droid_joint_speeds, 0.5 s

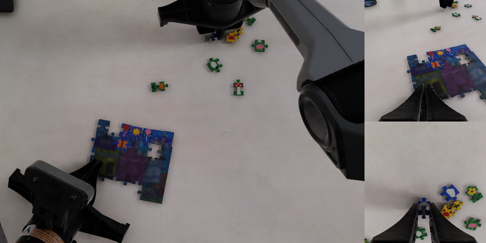R joints 25 136 -108 0 67 13, 424 -103 21, -1 0 -100, 19 -98 -1, 13. L joints -73 120 -17 -45 -70 -5, 214 64 12, 78 -38 -50, -44 -90 -1, 1. Camera 19 -10 831, 31 -6 -95, -1 -100 6

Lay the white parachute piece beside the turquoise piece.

[0.26, -0.32, 0.53, 0.00, -0.18, 0.46, 0.92, 0.00, 0.00, 0.00, 0.00, 0.00, 0.00, 0.99]
